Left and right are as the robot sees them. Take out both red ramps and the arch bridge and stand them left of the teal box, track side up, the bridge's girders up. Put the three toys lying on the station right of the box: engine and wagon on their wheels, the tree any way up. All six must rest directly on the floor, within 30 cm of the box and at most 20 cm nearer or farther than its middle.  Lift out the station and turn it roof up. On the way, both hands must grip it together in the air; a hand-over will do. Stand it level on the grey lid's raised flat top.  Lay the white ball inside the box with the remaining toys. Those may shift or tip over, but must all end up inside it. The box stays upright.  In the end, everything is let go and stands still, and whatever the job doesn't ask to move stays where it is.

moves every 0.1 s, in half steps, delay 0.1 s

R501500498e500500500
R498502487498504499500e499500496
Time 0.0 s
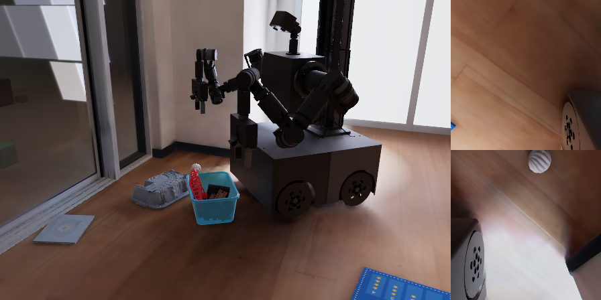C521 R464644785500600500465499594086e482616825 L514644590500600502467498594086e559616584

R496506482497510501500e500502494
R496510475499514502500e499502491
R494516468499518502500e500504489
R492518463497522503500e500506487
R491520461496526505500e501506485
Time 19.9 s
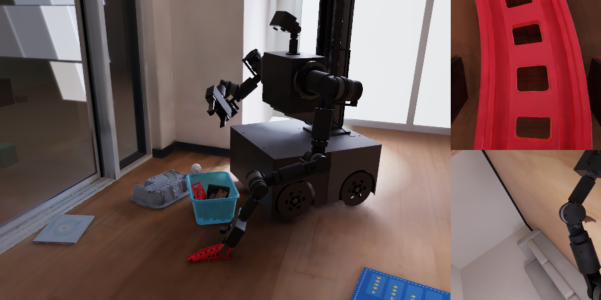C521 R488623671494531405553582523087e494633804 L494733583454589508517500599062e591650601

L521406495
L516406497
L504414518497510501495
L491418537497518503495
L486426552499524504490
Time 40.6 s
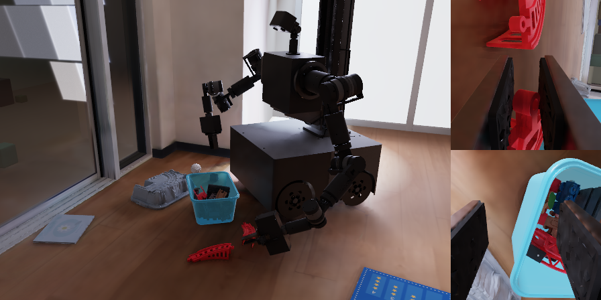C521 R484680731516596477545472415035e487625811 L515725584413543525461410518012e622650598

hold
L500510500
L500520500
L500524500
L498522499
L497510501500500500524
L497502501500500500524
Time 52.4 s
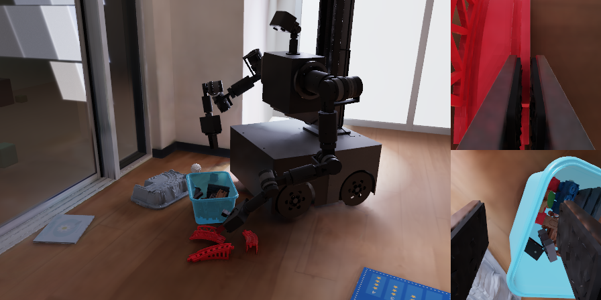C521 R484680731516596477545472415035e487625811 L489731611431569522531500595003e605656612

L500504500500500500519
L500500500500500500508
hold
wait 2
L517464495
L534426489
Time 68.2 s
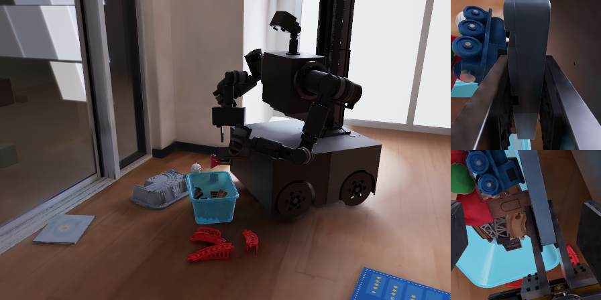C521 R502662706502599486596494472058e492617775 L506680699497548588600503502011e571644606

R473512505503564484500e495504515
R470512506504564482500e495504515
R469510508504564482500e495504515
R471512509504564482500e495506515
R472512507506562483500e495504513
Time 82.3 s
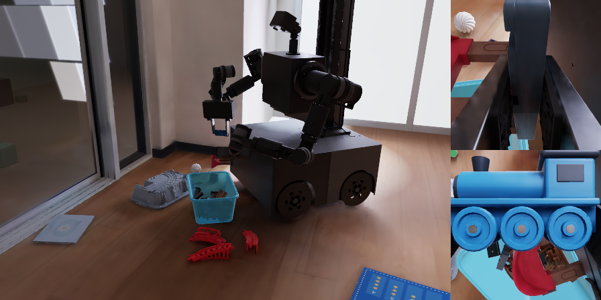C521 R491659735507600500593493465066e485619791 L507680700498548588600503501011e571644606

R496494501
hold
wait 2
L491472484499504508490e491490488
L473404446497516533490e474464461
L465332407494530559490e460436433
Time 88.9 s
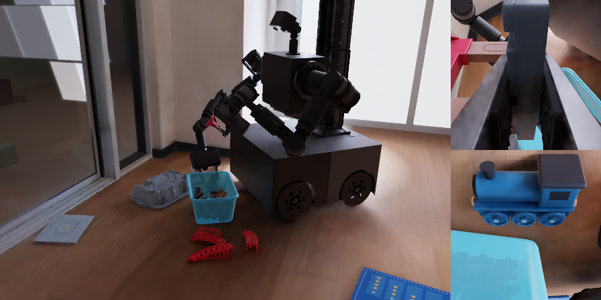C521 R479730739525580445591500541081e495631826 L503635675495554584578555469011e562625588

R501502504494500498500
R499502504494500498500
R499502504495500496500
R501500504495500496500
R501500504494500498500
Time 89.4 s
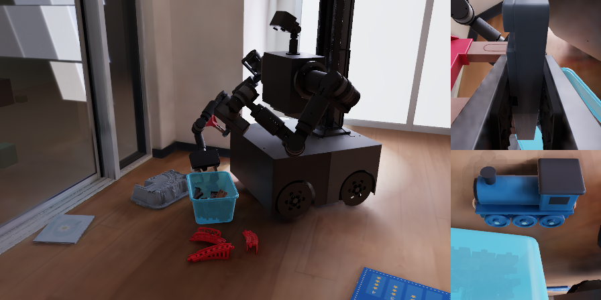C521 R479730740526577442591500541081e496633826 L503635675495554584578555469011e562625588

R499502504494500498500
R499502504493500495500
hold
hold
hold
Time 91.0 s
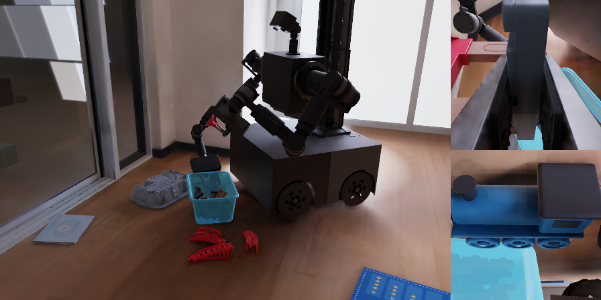C521 R481737736530574439590500543081e499637817 L503635675495554584578555469011e562625588

R501502496498500499495
R501500498500500500493
R500500500500500500493
R500500500500498500493
R500500500500500500493
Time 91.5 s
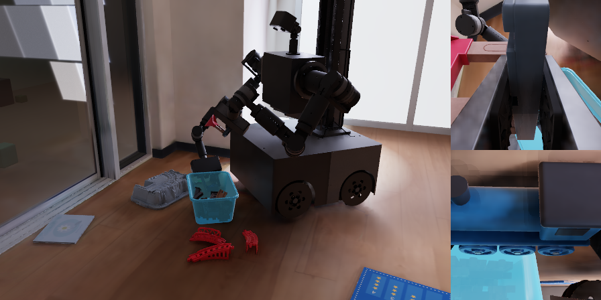C521 R482738736530573439590499543070e499638815 L503635675495554584578555469011e562625588

R500500500500500500493
R500500500500500500493
R500500500500500500493
R499500502500500500495
R500498500500500500495
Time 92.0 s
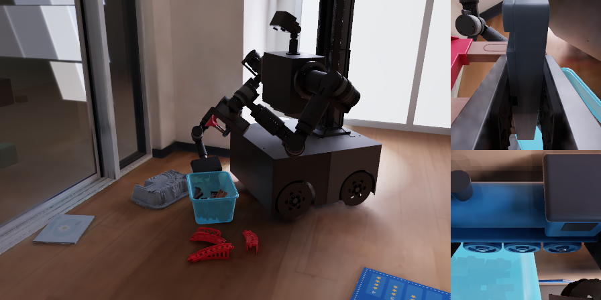C521 R482738735530573438590500544066e499637816 L503635675495554584578555469011e562625588

R500462500500500500506
R500424500
R496452505514532473500
R499490504528564446500
R500500500530572440500
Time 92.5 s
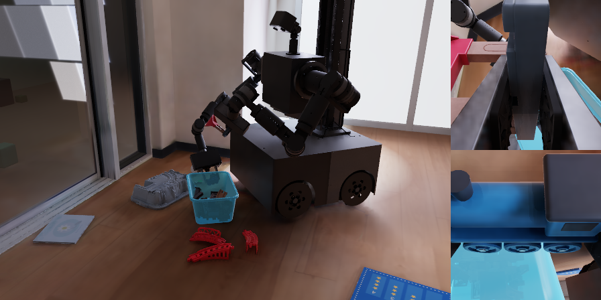C521 R482729735530573439595482526066e496634823 L503635675495554584578555469011e562625588

R498500499530572440500
R500498500530572440500
R500498500528572438500
R499500502528572440500
R500500500530572440500
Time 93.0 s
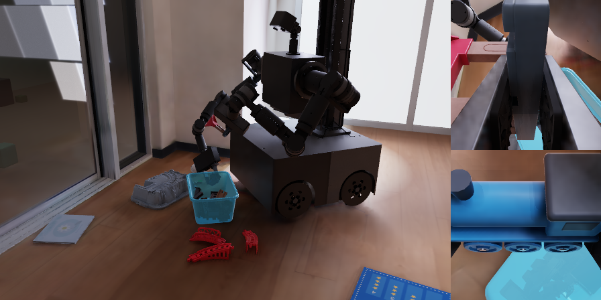C521 R483729735531573439559435452066e494632823 L503635675495554584578555469011e562625588

R500500500530572440500
R500498500528572440500
R500500500528572438500
R500500500530572439500
R500500500530572439500
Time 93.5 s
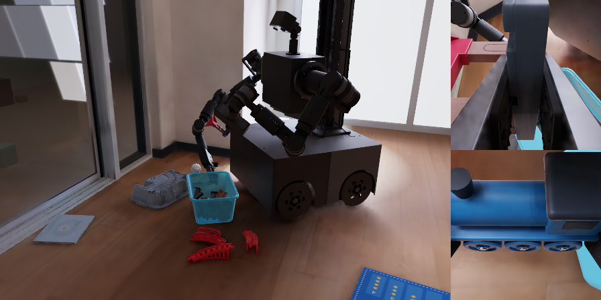C521 R483729735531573439471446421066e492629823 L503635675495554584578555469011e562625588

R499500502528570440500
R500498500530572440500
R500498500530572440500
R499512502512538466500
R500524500497506490500
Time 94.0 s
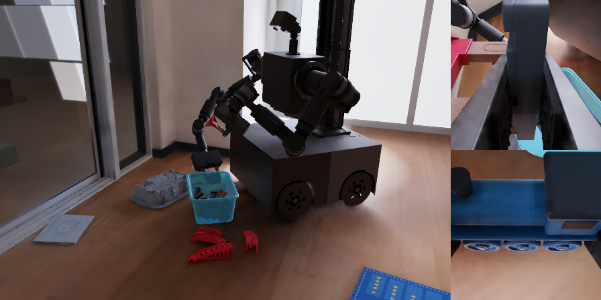C521 R482729735530573438411498455066e490627821 L503635675495554584578555469011e562625588

R502526501493502495500
R504528499493500495500
R505518498495500496500
R506514496
R503518497
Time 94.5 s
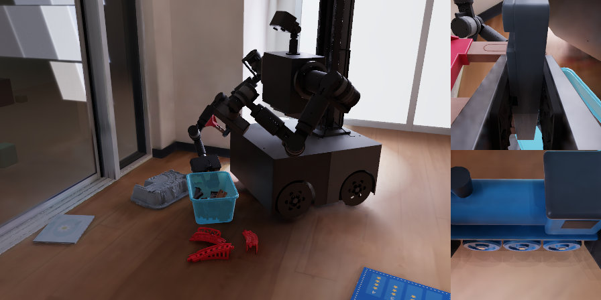C521 R481736736531569435410500457066e494633813 L503635675495554584578555469011e562625588

R501512498498500499514
R500502500500500500513
hold
hold
hold
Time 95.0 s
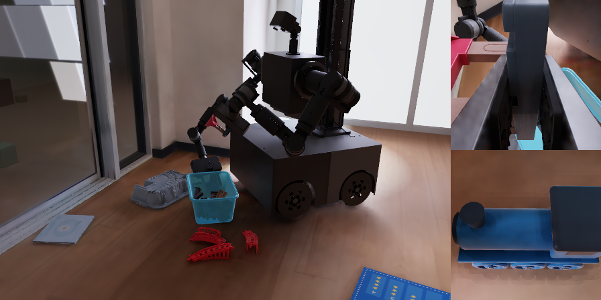C521 R483737734533568434410500456079e495635811 L503635675495554584578555469011e562625588

hold
R491466518
R483434536
R478422537499500502495
R488418521500500500495
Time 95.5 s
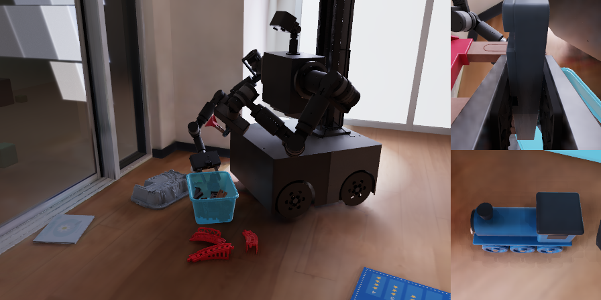C521 R481728739533568434410501456078e492629822 L503635675495554584578555469011e562625588

R488422517502502501493
R491422514499500502493
R495456509486472527493
R497490503475446553493
R502502501473440558493
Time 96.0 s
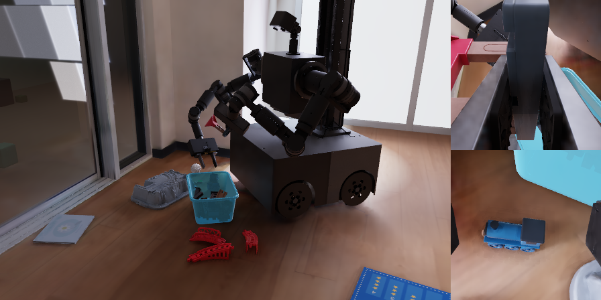C521 R478711742532568434418484444067e488619835 L503635675495554584578555469011e562625588

R500500500473440558493
R500500500471440558493
R502500501471442558493
R502500501474442556493
R500500500473440558493
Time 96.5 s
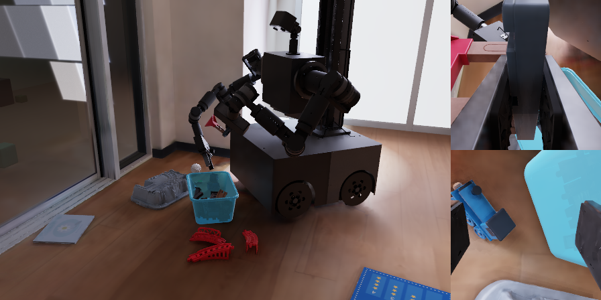C521 R478711742532568434484435425055e491623836 L503635675495554584578555469011e562625588

R500500500471440558493
R502500501472440556493
R509480480485468531493
R515460457498496506493
R509476475500500500493
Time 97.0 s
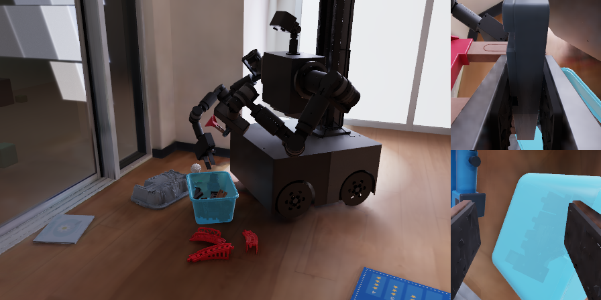C521 R481707738533568434543427446042e493625836 L503635675495554584578555469011e562625588

R502494494500498500493
hold
hold
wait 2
R503484484495498502500e501502498
R509438444482490504500e498506487
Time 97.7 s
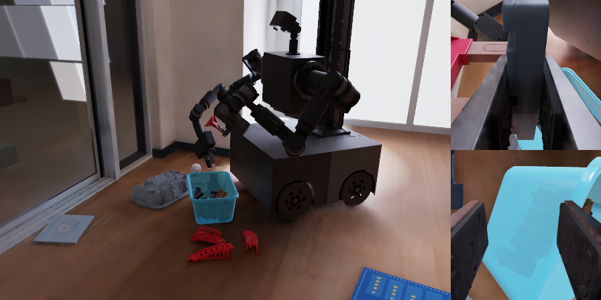C521 R481706736532568434544427447036e491624835 L503635675495554584578555469011e562625588

R516384400466482505500e494512468
R529338377456476506500e494518456
R536310379448472509500e497520448
R540304400447472511500e500520447
R541316427452476511500e500518451
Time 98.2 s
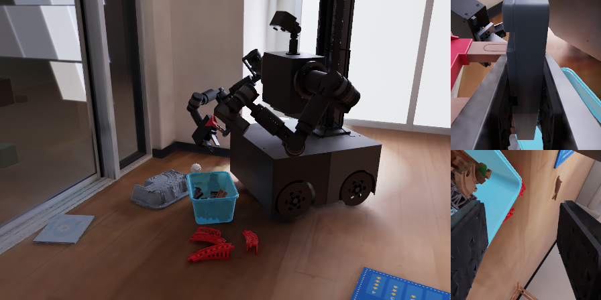C521 R487668709544543421555418486036e491627826 L503635675495554584578555469011e562625588

R532358456461482508500e503514463
R521412478475488504500e502510475
R507468492491496501500e501504490
R501494498
hold
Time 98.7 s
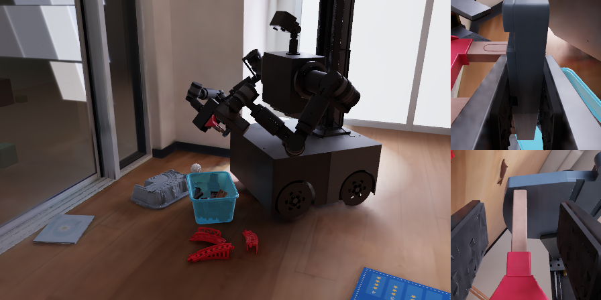C521 R493642701552525418559420513036e491630819 L503635675495554584578555469011e562625588

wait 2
R505502493499500502495
R509504486499500502495
R509504486
R507504487
R506502489
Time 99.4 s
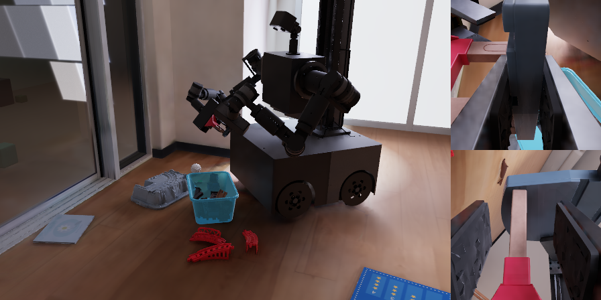C521 R494642698551525418560421514032e491631817 L503635675495554584578555469011e562625588

R506502489
R505502491
R503502492
R503502492
R505502493
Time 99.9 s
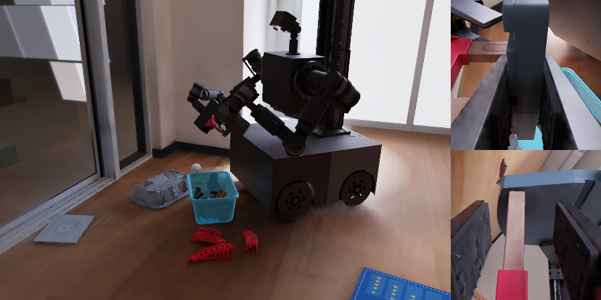C521 R495642696552525418561422514032e491631815 L503635675495554584578555469011e562625588

R505502493
R502502494
R502502494
R502502494
R503502497
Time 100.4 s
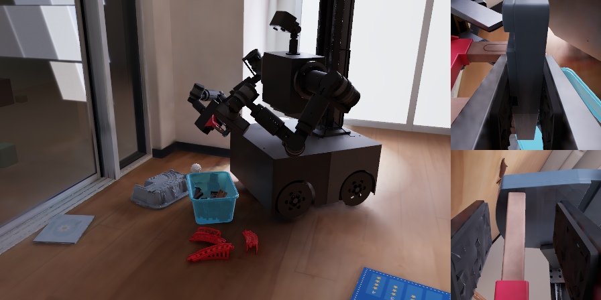C521 R496643694552525418561422514032e491631814 L503635675495554584578555469011e562625588

R503502497
R501500496
R501500496
R501502496
R501502496
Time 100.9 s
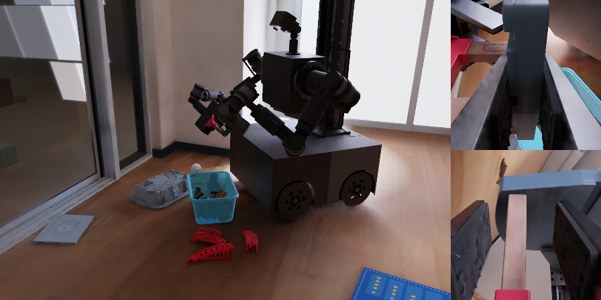C521 R497643693552525418561422514032e491631814 L503635675495554584578555469011e562625588

R504502495
R504500495
R501500496
hold
R500502500498500499469
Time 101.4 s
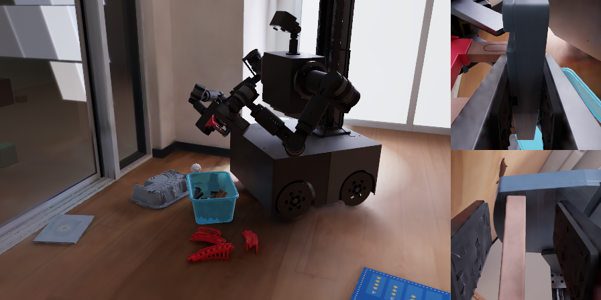C521 R497643692552525418561422514032e492631813 L503635675495554584578555469011e562625588

R500502500498500499469
R501500498500500500491
R500500500500500500491
R500500500500500500492
hold
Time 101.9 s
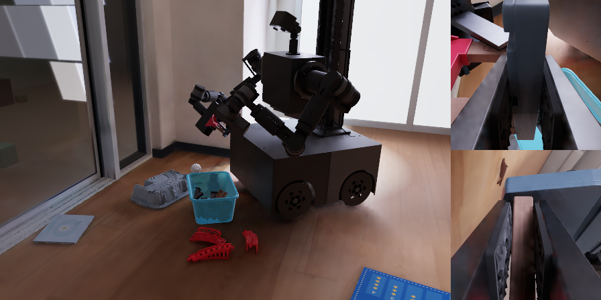C521 R497644692551525418560421513010e492632813 L503635675495554584578555469011e562625588

hold
hold
hold
L500500500500500500534
L500500500500500500534
L500500500499500502517
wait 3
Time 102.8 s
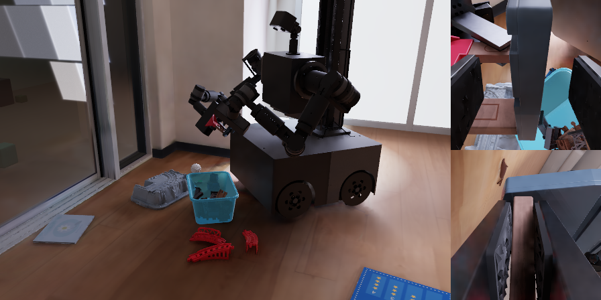C521 R497644692551525418560421513010e492632813 L503635675495555584578555469044e562624588

L501470473
L502438446
L495428443500500500520
L489428452502500501520
L486430455500500500527
L486432457499500502522
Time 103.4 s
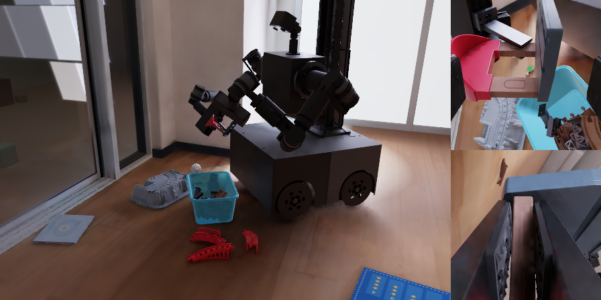C521 R497644692551525418560421513010e492632813 L502620663496554584578554469072e560616583

L490460475499500502505
L498490495
hold
hold
hold
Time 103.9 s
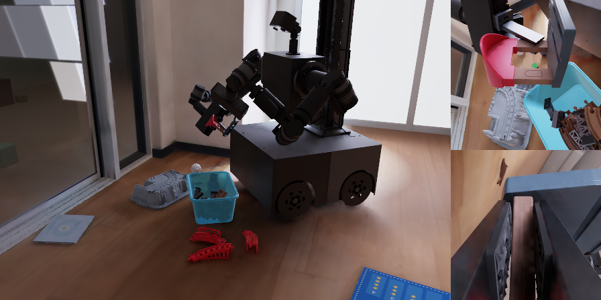C521 R497644692551525418560421513010e492632813 L500612658495554584578555470086e558609581

R491508501501502503492e500500500
R468534501506508506492e501500503
R437566503514516515492e501502504
R409594512519522524492e502502507
R384614527524526528492e503502510
R368626544529528532492e503502510
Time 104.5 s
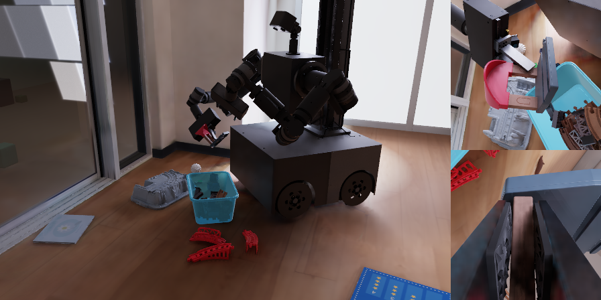C521 R482660694536541416571430497010e492632814 L500612658495554584578555469086e558609581

R355628563532528537492e502502511
R351622581532526541492e504502512
R355608593532524541492e504502514
R362594602533522539492e504502512
R374576604532516537492e503502510
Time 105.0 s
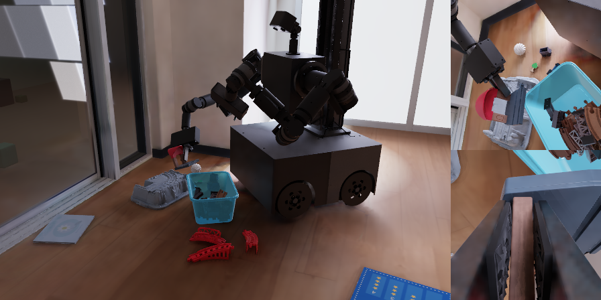C521 R442692714495570429585466461010e493632817 L500612658495554584578555469086e558609581

R393558598528512533492e503502510
R416540583524508528492e503502510
R440526562518506521492e502500507
R466512535511504512492e502500505
R488506515505500504492e502500501
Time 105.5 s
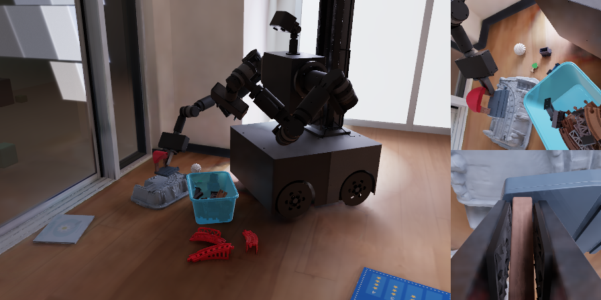C521 R419704736470580448586499449010e494633819 L500612658495554584578555469086e558609581

hold
hold
hold
hold
R500510500
R500522500
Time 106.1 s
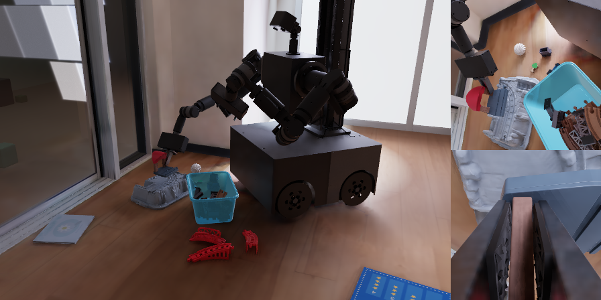C521 R418705737469580448586500449010e494633819 L500612658495554584578555469086e558609581

R500526500
R501526498
R501526498
R501526498
R503526499
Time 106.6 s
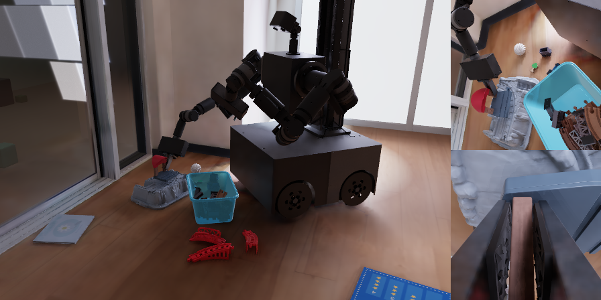C521 R418712737469580448586500449010e495634816 L500612658495554584578555469086e558609581

R503526499
R501514498499500502524
R501502498499502502524
R499500502500500500509
hold
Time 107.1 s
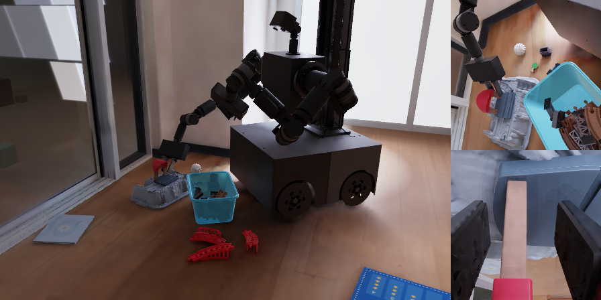C521 R419716736469579448586500449033e496635815 L500612658495554584578555469086e558609581

hold
hold
R512466521
R526430541
R519414536
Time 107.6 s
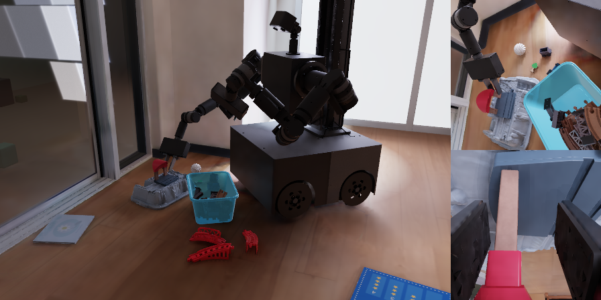C521 R421707740469579447586500449033e496634820 L500612658495554584578555469086e558609581

R507408524
R503426510503502497524
R500448506506504496524
R499462504508504496530
R500472500508504496524
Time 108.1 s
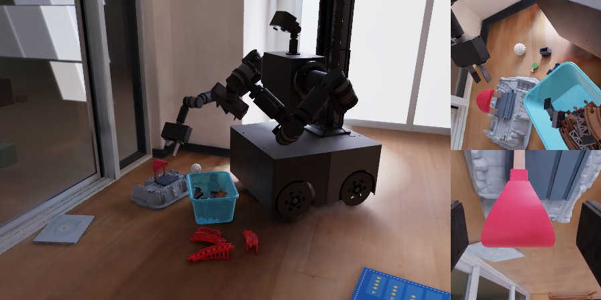C521 R423692743470581450585499447066e494631829 L500612658495554584578555469086e558609581

R501484498503502497506
R498496499
hold
hold
hold
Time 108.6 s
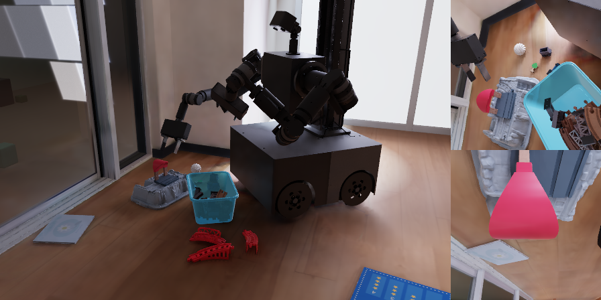C521 R422689743470583453584499445081e492629828 L500612658495554584578555469086e558609581

R516520516507502492500e497498501
R555570560526510475500e496492505
R597612617546520459500e494488511
R620618665563528454500e495486513
R626598691570532459500e495486513
R606560675562528469500e497488514
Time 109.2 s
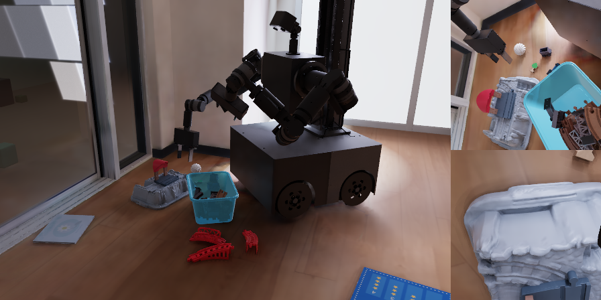C521 R448714777497600499570501428081e491627830 L500612658495554584578555469086e558609581

R566528614540518482500e497492508
R524508545515508493500e499498504
R504502508
hold
hold
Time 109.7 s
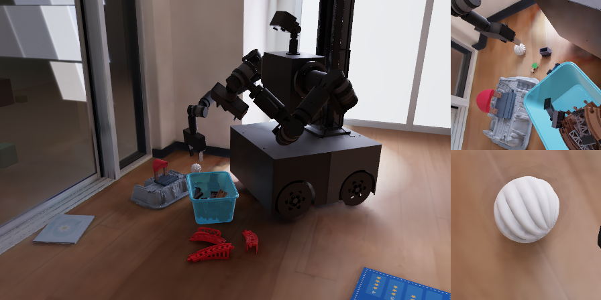C521 R457717792506598517564509423081e491625831 L500612658495554584578555469086e558609581

hold
R499510497
R496522494
R494526494500498500500
R494526492
R494526492
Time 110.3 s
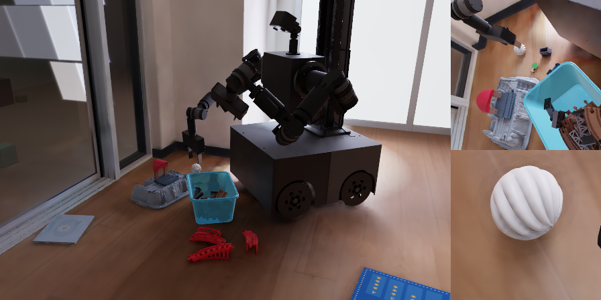C521 R455721791506598517563509423081e491626829 L500612658495554584578555469086e558609581

R496518494
R498518499
R501524503
R503522503
R502522505
